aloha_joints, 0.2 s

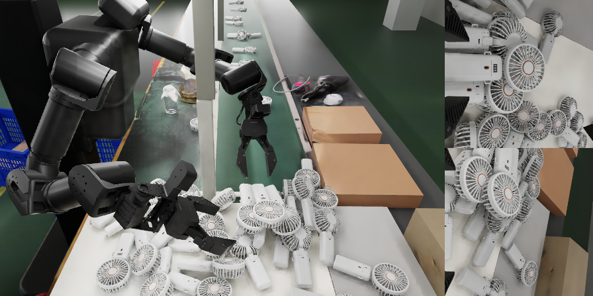R joints 26 -21 -50 -133 -10 53 61, 376 -454 182, 76 30 -58, 36 -93 -1, 108. L joints -67 10 -71 -82 44 51 -25, 464 -222 163, 10 -71 -70, -99 -14 1, 65. Camera 369 -1012 804, -1 83 -56, 100 1 0
[-1.163, 0.177, -1.236, -1.437, 0.776, 0.889, -0.438, 0.61, 0.460, -0.361, -0.867, -2.324, -0.166, 0.917, 1.071, 1.00]

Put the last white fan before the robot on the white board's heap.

[-1.188, 0.242, -1.201, -1.540, 0.817, 0.952, -0.430, 0.83, 0.460, -0.361, -0.867, -2.324, -0.166, 0.917, 1.071, 1.00]
